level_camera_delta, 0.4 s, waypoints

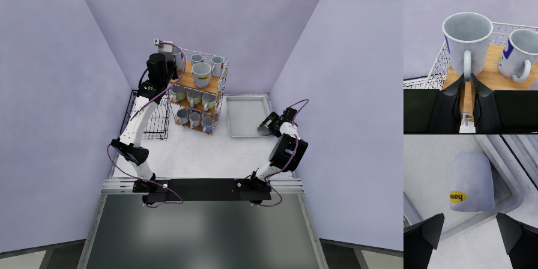R 440 858 543, 6 79 61, 74 38 -55, 91. L -137 467 655, 18 9 98, 98 1 -18, 8. Camera 956, -1 87 50, 100 1 0

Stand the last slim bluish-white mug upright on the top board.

R506518514503499499501 L505496529500501498492
